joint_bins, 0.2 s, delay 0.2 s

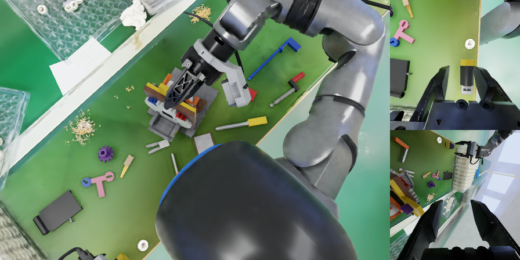R joints -60 -80 40 -3 -6 -69 28, 217 -62 279, -1 85 -53, -11 53 84, 45. L joints 48 82 20 -6 -13 -23 -52, 103 259 78, 3 -46 -89, -100 -2 -3, 39. Camera 91 14 765, 14 -13 -98, -69 -72 0

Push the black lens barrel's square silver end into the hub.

118 146 127 138 117 118 130 141 137 124 138 135 138 125 127 120
